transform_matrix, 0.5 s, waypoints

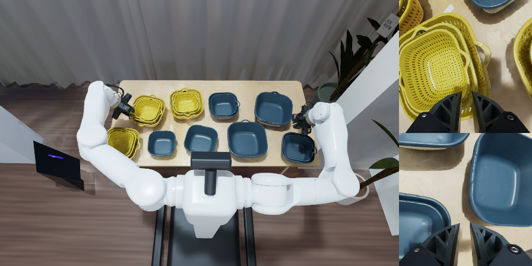R 435 -468 148, 29 19 -94, 96 -9 28, 12. L 509 413 125, 15 -32 -94, -81 51 -30, 12. Camera -193 31 1240, 46 0 -89, 1 -100 0
right matrix: 0.034 0.956 0.292 0.435 0.977 -0.093 0.191 -0.468 0.210 0.279 -0.937 0.148; gripper: 0.012
left matrix: -0.571 -0.807 0.149 0.509 -0.800 0.508 -0.318 0.413 0.181 -0.301 -0.936 0.125; gripper: 0.012

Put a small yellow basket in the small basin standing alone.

right matrix: 0.034 0.956 0.291 0.435 0.977 -0.093 0.191 -0.468 0.209 0.278 -0.938 0.148
left matrix: -0.565 -0.811 0.153 0.515 -0.807 0.504 -0.309 0.402 0.173 -0.298 -0.939 0.090
